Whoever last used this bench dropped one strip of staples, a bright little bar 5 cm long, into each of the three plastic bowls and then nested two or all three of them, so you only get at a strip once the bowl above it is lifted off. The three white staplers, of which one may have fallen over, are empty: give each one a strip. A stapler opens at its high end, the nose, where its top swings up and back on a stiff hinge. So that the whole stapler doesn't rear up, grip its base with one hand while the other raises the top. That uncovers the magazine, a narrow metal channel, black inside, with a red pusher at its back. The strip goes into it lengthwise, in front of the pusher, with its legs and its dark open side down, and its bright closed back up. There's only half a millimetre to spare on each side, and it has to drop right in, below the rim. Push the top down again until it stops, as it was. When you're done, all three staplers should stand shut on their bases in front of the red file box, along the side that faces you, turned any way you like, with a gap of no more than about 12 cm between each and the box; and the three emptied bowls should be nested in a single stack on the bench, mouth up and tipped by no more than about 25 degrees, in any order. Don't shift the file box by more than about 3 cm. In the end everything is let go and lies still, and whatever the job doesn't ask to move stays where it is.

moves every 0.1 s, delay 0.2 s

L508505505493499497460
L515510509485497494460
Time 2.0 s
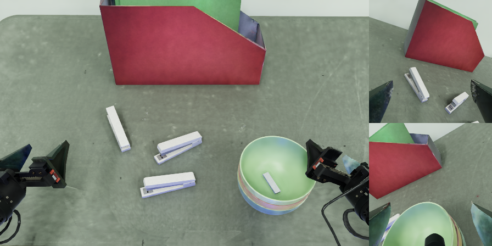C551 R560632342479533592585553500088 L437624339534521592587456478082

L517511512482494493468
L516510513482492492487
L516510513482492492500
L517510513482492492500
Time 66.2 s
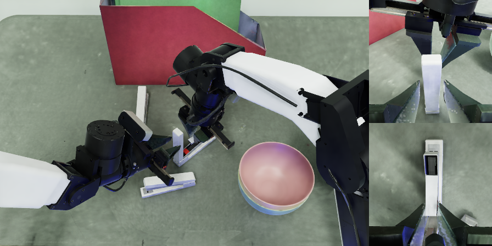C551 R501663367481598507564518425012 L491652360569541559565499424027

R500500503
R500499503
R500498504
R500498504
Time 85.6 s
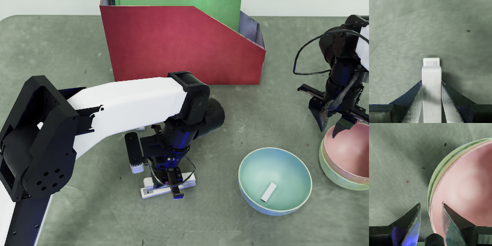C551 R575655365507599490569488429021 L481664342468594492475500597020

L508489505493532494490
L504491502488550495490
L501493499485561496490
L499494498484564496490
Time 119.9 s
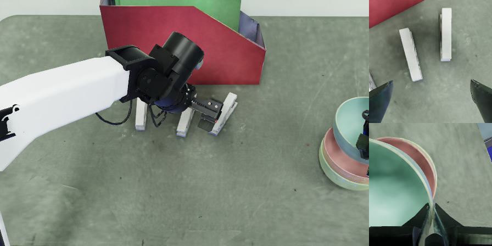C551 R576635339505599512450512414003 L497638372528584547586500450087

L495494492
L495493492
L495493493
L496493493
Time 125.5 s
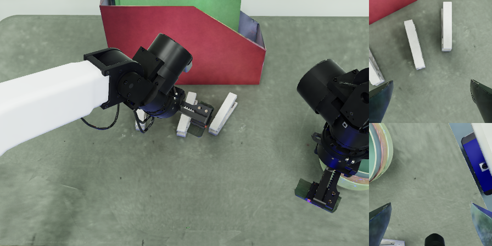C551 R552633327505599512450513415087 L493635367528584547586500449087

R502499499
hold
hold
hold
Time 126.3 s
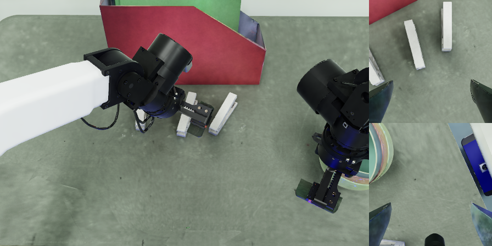C551 R553633327505599512450513415087 L493635367528584547586500449087

hold
hold
hold
hold
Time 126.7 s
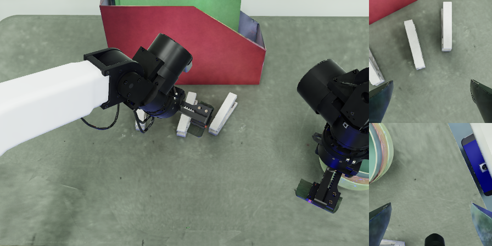C551 R553633327505599512450513415087 L493635367528584547586500449087

hold
hold
hold
hold
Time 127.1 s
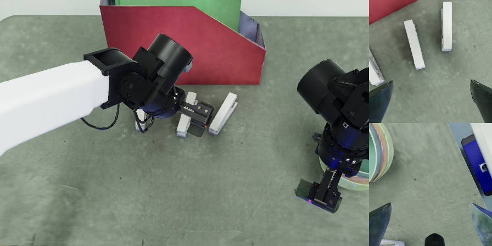C551 R553633327505599512450513415087 L493635367528584547586500449087

done
